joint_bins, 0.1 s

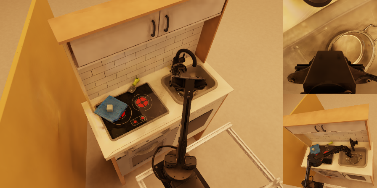R joints -34 44 -6 -14 49 3, 327 -253 23, -8 -18 -98, -44 -88 19, 22. Camera -103 195 844, 49 -26 -83, -47 -88 0

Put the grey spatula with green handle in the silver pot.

129 120 124 130 140 126 108
